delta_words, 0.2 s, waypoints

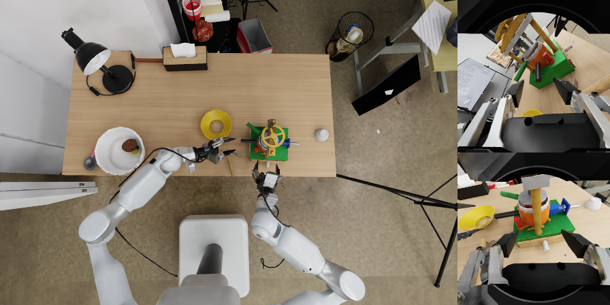R 176 1010 82, 14 54 83, 98 7 -21, 87. L 24 1009 165, 92 27 28, 2 68 -73, 62. Camera 1127, 0 99 13, 100 0 0

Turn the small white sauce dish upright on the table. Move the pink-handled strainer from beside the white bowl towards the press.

R right 26 down 3 near 13 cw 4 tipleft 1 open 2 L left 21 up 1 near 9 tipnear 2 ccw 1 tipright 3 open 26
